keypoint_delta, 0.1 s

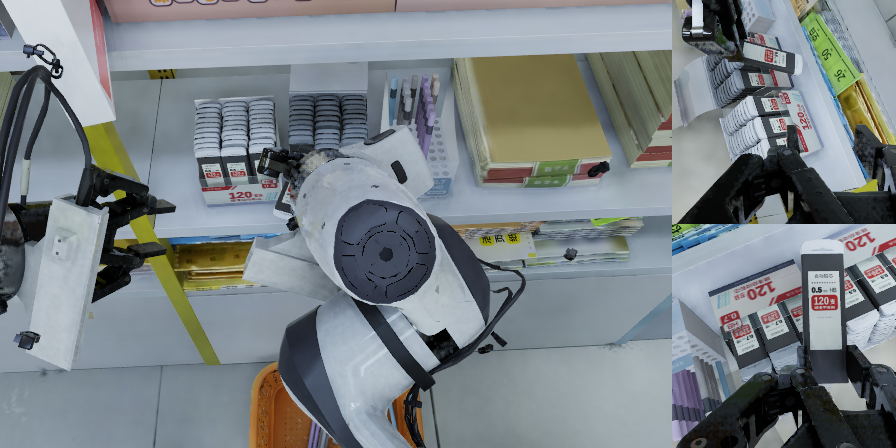R -32 570 435, -19 67 72, -93 -36 8, 32. L -189 539 327, 53 67 52, -28 72 -64, 46. Camera 718, 0 85 52, 100 0 0

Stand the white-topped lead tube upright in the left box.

R524502501461495493522516489 L533513498500492514492496507
